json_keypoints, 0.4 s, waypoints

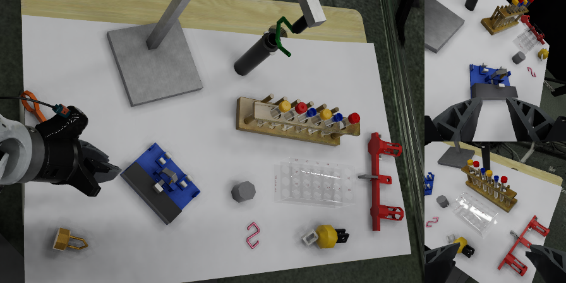R 169 -523 242, 59 33 -74, 49 -87 0, 79. L 308 47 130, 3 -79 -61, -73 -43 53, 28. Camera 149 203 924, 22 -38 -90, -10 -93 37
{"right": {"points": [98.2, -562.6, 330.2, 144.4, -480.0, 241.4, 193.1, -566.0, 241.8]}, "left": {"points": [304.8, 142.4, 203.1, 290.4, 37.1, 142.5, 325.3, 57.5, 117.4]}}

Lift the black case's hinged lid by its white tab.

{"right": {"points": [98.2, -562.6, 330.3, 144.5, -480.1, 241.5, 193.2, -566.1, 241.9]}, "left": {"points": [297.5, 47.3, 213.6, 276.5, -22.8, 115.7, 310.9, 4.9, 99.7]}}
